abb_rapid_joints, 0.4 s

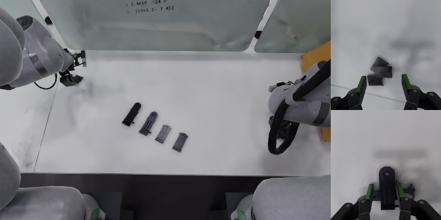R joints -16 8 -6 -159 -7 162 -29, 327 -442 18, -10 -1 -99, 27 -96 -1, 47. L joints 4 23 6 -131 -16 161 104, 547 416 43, 13 -2 -99, -97 -23 -12, 70. Camera 3 2 849, 43 1 -90, 0 -100 -1
T_ROB_R: MoveAbsJ [-16.1,8.1,-5.9,-159.1,-7.1,161.8,-29.0], vmax, fine, tool0;
T_ROB_R: g_MoveTo 47.1;
T_ROB_L: MoveAbsJ [4.2,23.1,6.4,-131.1,-16.0,160.6,103.9], vmax, fine, tool0;
T_ROB_L: g_MoveTo 69.8;

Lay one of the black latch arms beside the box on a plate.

T_ROB_R: MoveAbsJ [-14.9,9.3,-6.9,-157.9,-9.2,161.8,-26.4], vmax, fine, tool0;
T_ROB_R: g_MoveTo 47.3;
T_ROB_L: g_MoveTo 69.9;
